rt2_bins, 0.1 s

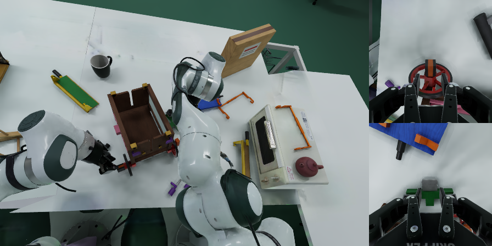R 592 -147 65, -18 19 -97, -75 -66 1, 38. L 327 143 100, -9 -43 -90, 88 39 -27, 39. Camera 150 11 868, 43 -18 -89, -2 -98 19

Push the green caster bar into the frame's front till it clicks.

0 128 128 128 128 128 128 142 128 128 128 128 128 128 143
